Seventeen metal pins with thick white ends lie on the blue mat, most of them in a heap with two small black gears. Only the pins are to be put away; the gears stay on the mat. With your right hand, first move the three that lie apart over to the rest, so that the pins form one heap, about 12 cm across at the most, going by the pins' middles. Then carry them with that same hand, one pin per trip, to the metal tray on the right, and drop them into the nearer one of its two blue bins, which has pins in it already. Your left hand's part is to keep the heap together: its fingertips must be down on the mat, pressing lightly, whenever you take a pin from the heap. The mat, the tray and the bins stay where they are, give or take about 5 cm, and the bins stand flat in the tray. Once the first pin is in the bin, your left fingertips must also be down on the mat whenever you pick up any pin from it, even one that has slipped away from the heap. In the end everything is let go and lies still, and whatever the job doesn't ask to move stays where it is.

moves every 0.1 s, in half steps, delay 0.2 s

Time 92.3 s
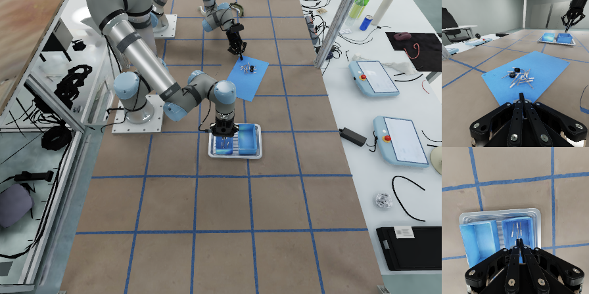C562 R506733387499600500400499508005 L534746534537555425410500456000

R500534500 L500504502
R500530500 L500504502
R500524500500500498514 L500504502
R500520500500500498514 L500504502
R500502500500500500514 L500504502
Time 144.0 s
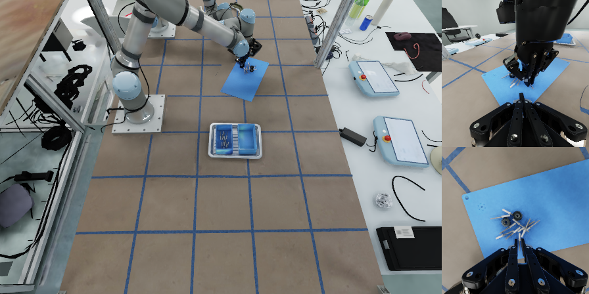C562 R533748521500600500440500420005 L534746534537555425410500456000

L500504502
L500504502
L500504502
L500504502
L500504502
L500504502
L500504502
L500504502
R500490500 L500504502
R500482500 L500504502
R500470500 L500504502
R502458500 L500504502
R504452501 L500504502
R504448501 L500504502
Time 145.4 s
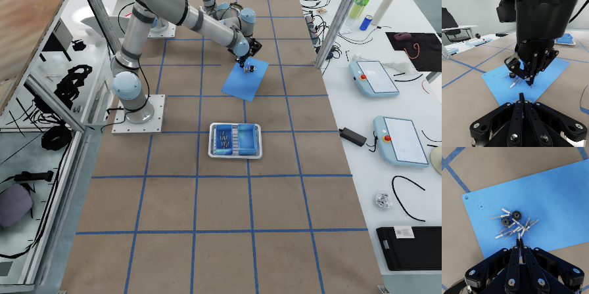C562 R533747521500600500440500420005 L534746534537555425410500456000

R504446501 L500504502
R502448500 L500504502
R502460500 L500504502
R502472500 L500504502
R502482500 L500504502
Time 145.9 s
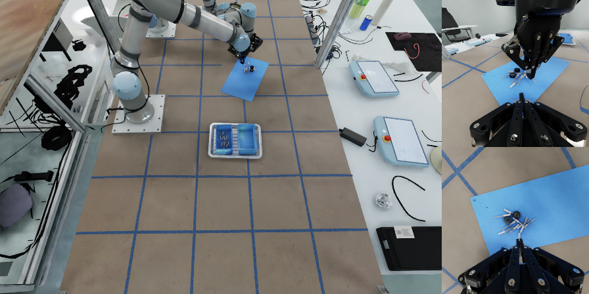C562 R533740521500600500440500420005 L534746534537555425410500456000

R502488500 L500504502
R502492500 L500504502
R502496500 L500504502
L500504502
L500504502
